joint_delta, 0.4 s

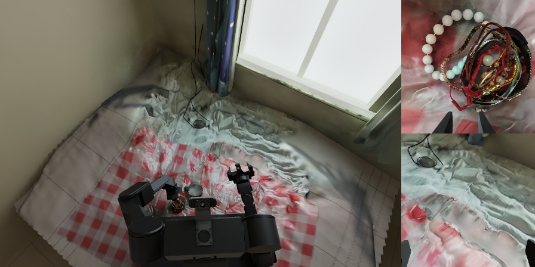R joints 4 11 4 -105 4 3 32, 444 -223 301, 93 2 -37, 13 -95 27, 99. L joints 40 -24 -79 54 32 -45 -49, 356 174 59, -16 -3 -99, -98 -9 16, 21. Camera -163 13 1569, 56 -2 -83, -4 -100 -1

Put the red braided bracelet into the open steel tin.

L495516491463485498526501
